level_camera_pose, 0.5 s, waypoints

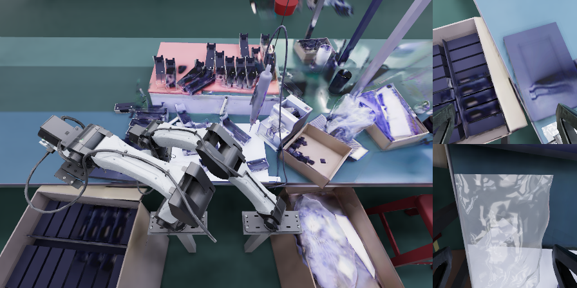R -201 809 402, -5 100 -2, -3 2 100, 98. L -387 594 308, -53 82 22, 40 0 92, 98. Camera 843, 1 84 54, 100 -1 0
R450702351495600498497502600098 L403648327447582522540500592098

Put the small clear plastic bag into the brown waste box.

R451704351495600499499500600086
